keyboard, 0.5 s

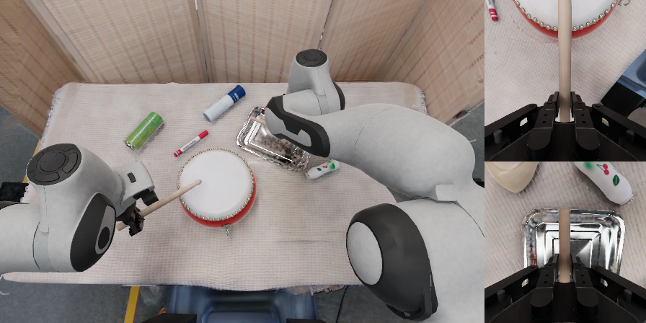R 165 799 442, 5 100 -3, -41 0 -91, 16. L -267 665 137, -3 100 -1, 53 0 -85, 16. Camera 868, -1 92 39, 100 1 0

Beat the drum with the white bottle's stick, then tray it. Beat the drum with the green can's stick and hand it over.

R> d1 f18 w6 x16 L> x16
